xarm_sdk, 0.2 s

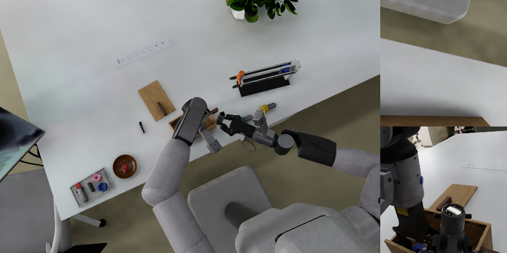R 448 -44 156, 74 65 -18, 61 -76 -23, 25. L 475 92 35, -5 17 -99, -26 95 17, 48. Camera 283 172 1120, 20 -9 -98, -41 -91 0
right.set_servo_cartesian([448.4, -43.9, 156.1, -128.0, -72.8, -12.1])
right.set_gripper_position(301)
left.set_servo_cartesian([475.3, 92.5, 35.1, 170.1, -0.2, -164.7])
left.set_gripper_position(575)

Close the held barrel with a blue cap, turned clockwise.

right.set_servo_cartesian([448.6, -44.0, 155.9, -127.9, -72.8, -12.3])
right.set_gripper_position(145)
left.set_servo_cartesian([475.3, 93.7, 30.0, 170.1, 0.1, -164.8])
left.set_gripper_position(583)
